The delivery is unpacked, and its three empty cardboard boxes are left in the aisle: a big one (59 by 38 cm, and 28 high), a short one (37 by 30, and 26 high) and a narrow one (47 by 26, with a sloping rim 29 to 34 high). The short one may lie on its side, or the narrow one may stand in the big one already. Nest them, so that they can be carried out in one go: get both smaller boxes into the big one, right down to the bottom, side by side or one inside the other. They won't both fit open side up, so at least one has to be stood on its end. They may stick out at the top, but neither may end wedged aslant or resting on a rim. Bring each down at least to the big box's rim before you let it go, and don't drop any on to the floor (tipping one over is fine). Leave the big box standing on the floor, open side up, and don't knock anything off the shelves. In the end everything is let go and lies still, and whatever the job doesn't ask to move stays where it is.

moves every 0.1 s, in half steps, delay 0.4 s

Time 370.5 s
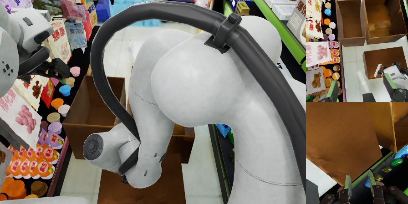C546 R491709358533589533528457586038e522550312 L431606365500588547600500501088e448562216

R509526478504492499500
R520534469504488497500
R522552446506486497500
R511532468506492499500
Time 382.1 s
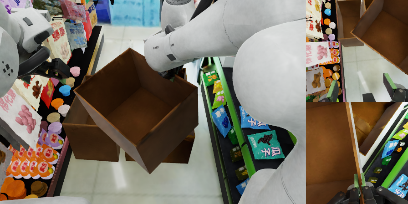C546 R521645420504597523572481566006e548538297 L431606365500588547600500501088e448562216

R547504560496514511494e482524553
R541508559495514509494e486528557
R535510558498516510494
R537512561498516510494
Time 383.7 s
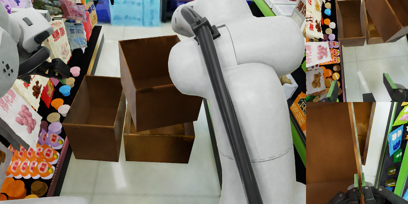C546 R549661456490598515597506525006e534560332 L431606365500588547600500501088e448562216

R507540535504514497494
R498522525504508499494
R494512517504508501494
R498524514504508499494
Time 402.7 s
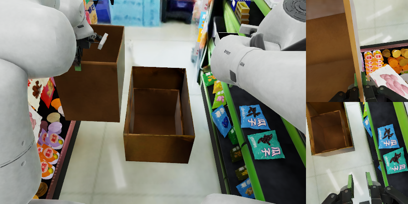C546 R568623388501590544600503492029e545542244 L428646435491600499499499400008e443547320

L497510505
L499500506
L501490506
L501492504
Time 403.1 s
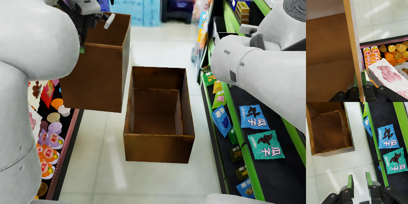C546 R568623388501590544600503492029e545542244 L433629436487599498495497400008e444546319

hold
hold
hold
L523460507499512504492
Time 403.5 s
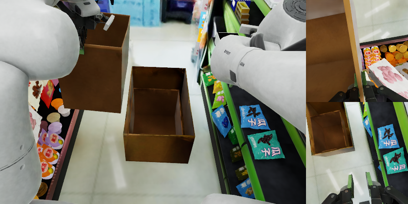C546 R568623388501590544600503492029e545542244 L433630436487599498496498400008e445547319

L546422511496522511492
L557416514492528517492
L544442514492530517492
L533474515492530517492
L532474513494530517492
L535474507495530519492
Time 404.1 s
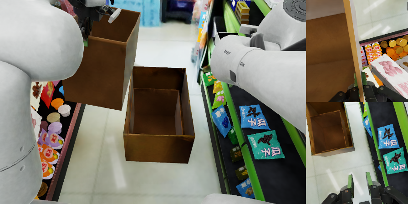C546 R568623388501590544600503492029e545542244 L441617438480598499481495402008e447547320

L533480507494530517492
L527486508494530517492
L527486508497530519492
L527488506497530519492
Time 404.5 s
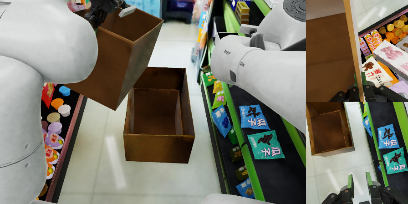C546 R568623388501590544600503492029e545542244 L449611440468595500459486410008e452550323

L527490504497530519492
L525492504497530519492
L523492505499532518492
L527494502499532518492
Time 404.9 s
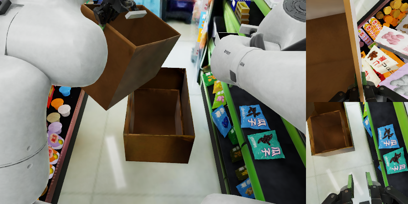C546 R568623388501590544600503492029e545542244 L455608442457590505444478420008e455550323

L525494502499530518492
L523494503499530520492
L523494503499530520492
L522494501499530520492
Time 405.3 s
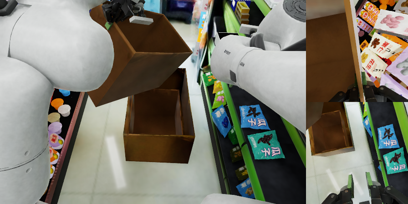C546 R568623388501590544600503492029e545542244 L462606443447583516429466439008e458549320

L521494503499530518492
L523496503501530520492
L523496503501532520492
L522496501501532520492
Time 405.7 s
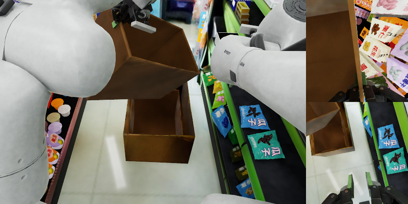C546 R568623388501590544600503492029e545542244 L467605444440575527423454457008e459547316

L520496501501530520492
L520496501501530520492
L524498500501530520492
L524496500503530520492
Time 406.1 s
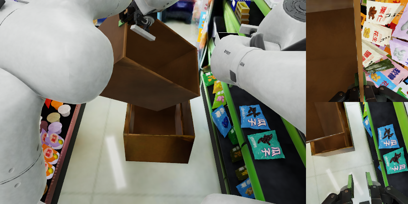C546 R568623388501590544600503492029e545542244 L472604444438568540422444474008e460545312

L520496501503530522492
L522498499503530522492
L524498498503530522492
L524496500505530521492
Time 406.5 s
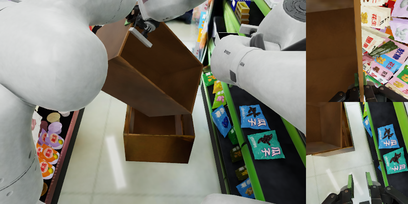C546 R568623388501590544600503492029e545542244 L478603445440559554427433491008e459542308

L524498500505530519492
L524498500507530521492
L524500498507530521492
L526500498507530521492
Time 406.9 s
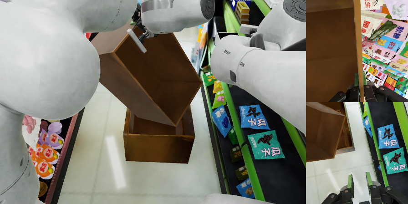C546 R568623388501590544600503492029e545542244 L484603445445548568438422506008e458541303

L530502498507530519492
L530500500509530521492
L530502500511528521492
L532506497513528520492
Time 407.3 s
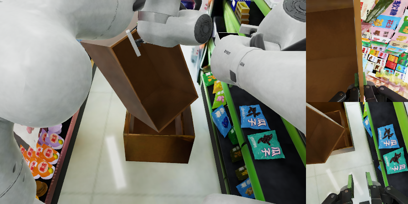C546 R568623388501590544600503492029e545542244 L491603445458537583455412516008e456539300

L534508497513530518492
L534510497513530518492
L532512497515528518492
L532520497517528518492
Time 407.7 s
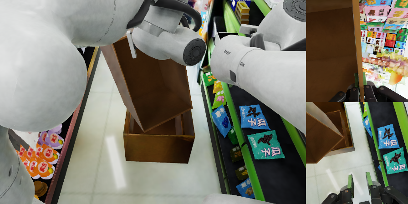C546 R568623388501590544600503492029e545542244 L499604445472525593473405518008e455539298

L536528497517528518492
L534542497519528517492
L532548495520526515492
L520536497515516508492
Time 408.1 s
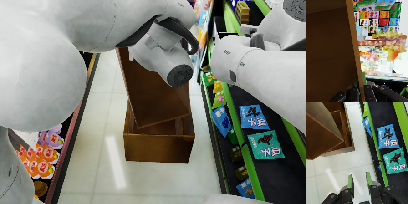C546 R568623388501590544600503492029e545542244 L505607444488516598488402514008e455539299

L510528499509508503492
L506520499506504501492
L504528499506504501492
L504528499504502501492
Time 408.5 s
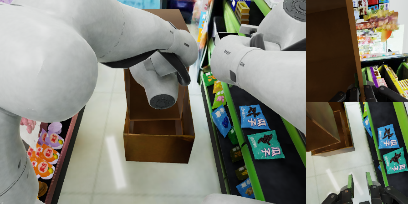C546 R568623388501590544600503492029e545542244 L512617443506504600502400504008e458541303

L504516501504502501492
L504508499
L502510500504502501492
L504512499
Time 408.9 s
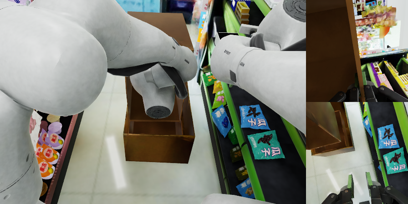C546 R568623388501590544600503492029e545542244 L513623443509501600503400501008e459542307

L502508500504504501492
L502508500
L500504500
hold
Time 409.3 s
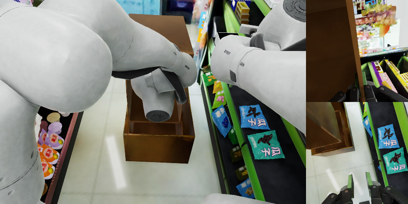C546 R568623388501590544600503492029e545542244 L514627443510500599504400500008e460543309

L500496500
L500496500
hold
hold
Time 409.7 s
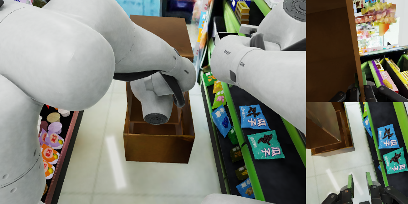C546 R568623388501590544600503492029e545542244 L514629443512500599504400499008e461544310

hold
hold
hold
hold
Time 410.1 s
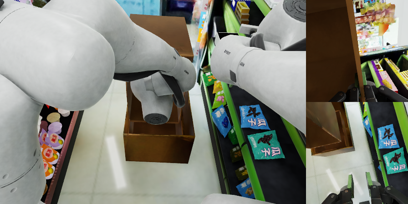C546 R568623388501590544600503492029e545542244 L514628443512499599504400499008e461544310

hold
L511516504
L520534509
L520550513
L512550510
L503548506
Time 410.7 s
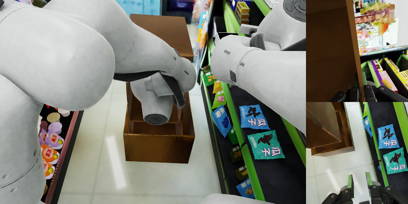C546 R568623388501590544600503492029e545542244 L514629443512499599504400498008e462545312

L503552504
L503562504
L501568506
L501560506
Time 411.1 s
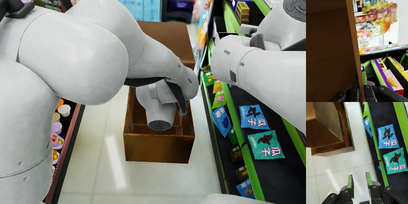C546 R568623388501590544600503492029e545542244 L517638444512499599504400499008e465549318

L501558504
L503562504e536540525
L503570504e542546526
L503572504
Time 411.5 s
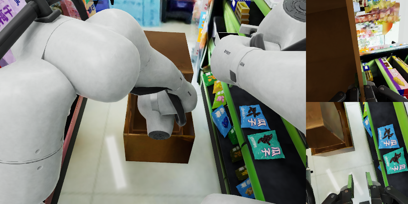C546 R568623388501590544600503492029e545542244 L517652445512499599504400499008e469555325

L499568504
L495568507
L499568506
L503568504e543556514
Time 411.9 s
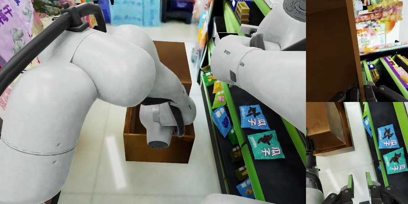C546 R568623388501590544600503492029e545542244 L518668445512499599504400498008e476565331

L503568504e548558509
L503564504
L497558505
L489548508
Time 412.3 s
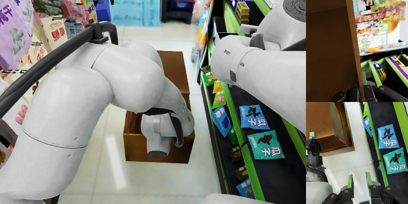C546 R568623388501590544600503492029e545542244 L518683446512499599504400499008e481576337

L495536505e526536498
L502516502e531522489
L498514500502498500492
L494516501
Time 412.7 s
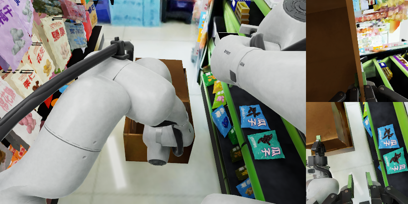C546 R568623388501590544600503492029e545542244 L517696446512499599504400499008e487586339

L484522504500498498492
L490518503
L496512503e521516489
L496512503e525518488
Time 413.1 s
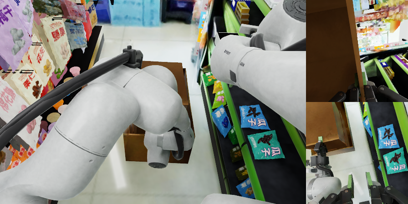C546 R568623388501590544600503492029e545542244 L518699446512498599503400498008e490590338

L494516501502500500492
L496512501
L491506505
L496500503
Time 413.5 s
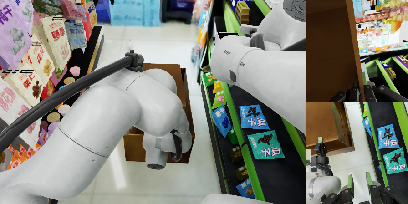C546 R568623388501590544600503492029e545542244 L516702446512499599502400498008e491593339

hold
hold
hold
L496500501
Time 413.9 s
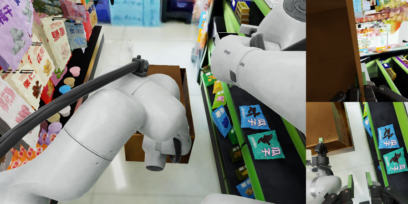C546 R568623388501590544600503492029e545542244 L516704446512498599502400498008e493595338

L496500501
hold
hold
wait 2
L500500500500500500540
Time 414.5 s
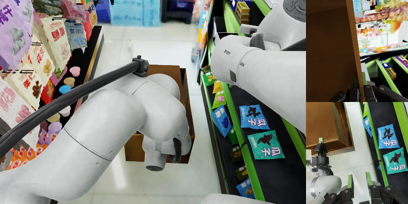C546 R568623388501590544600503492029e545542244 L516704446512498599502400498008e493595338

L500500500500500500540
L500500498500500498540
L499506494498500498536
L497504480498500500527e518496483
L499502466498500500518e523492476
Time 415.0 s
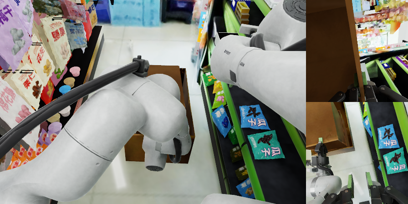C546 R568623388501590544600503492029e545542244 L516704446512497599502400497014e493595338

L501502441498500500509
L498502434
L491502453
L489500465
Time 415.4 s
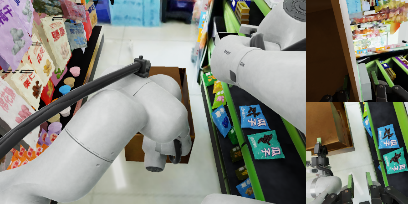C546 R568623388501590544600503492029e545542244 L515704443512498599502400498053e495594336

L487502470
L487502464
L491502469
L493502479
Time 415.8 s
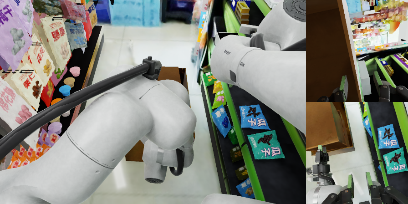C546 R568623388501590544600503492029e545542244 L515704433512498599503400498054e498591332

L493502483
L494502485
L496502484
L496502484
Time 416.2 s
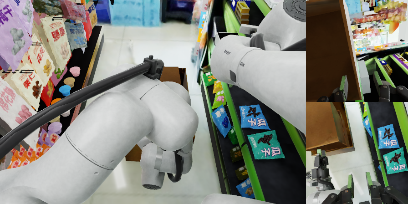C546 R568623388501590544600503492029e545542244 L513704427512498599503400498054e499590331

L495502482
L496502488
L499502494
hold
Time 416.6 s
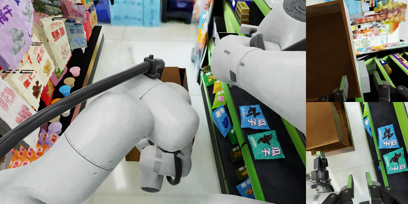C546 R568623388501590544600503492029e545542244 L511704424512498599503400498054e499589330

hold
hold
hold
hold
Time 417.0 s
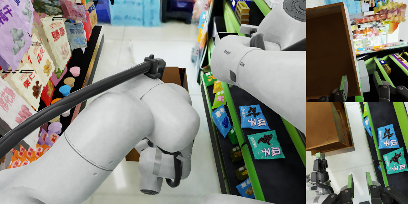C546 R568623388501590544600503492029e545542244 L511704423512498599502400498054e499589330

hold
hold
hold
hold
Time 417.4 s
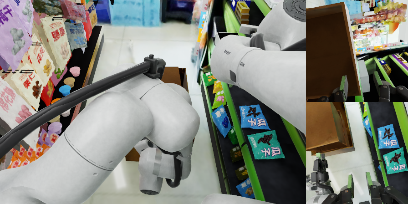C546 R568623388501590544600503492029e545542244 L511704422512498599502400498054e499589330

hold
hold
hold
hold
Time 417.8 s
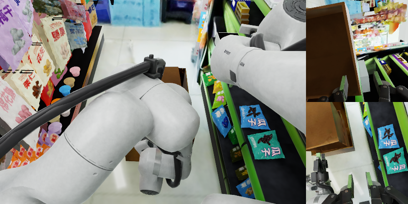C546 R568623388501590544600503492029e545542244 L511704422512498599502400498054e499589330

hold
hold
hold
hold
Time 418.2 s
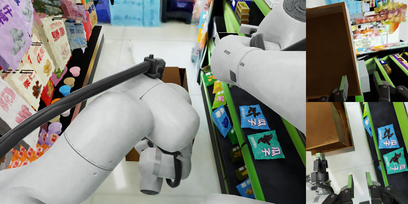C546 R568623388501590544600503492029e545542244 L511704422512498599502400498054e499589330

done
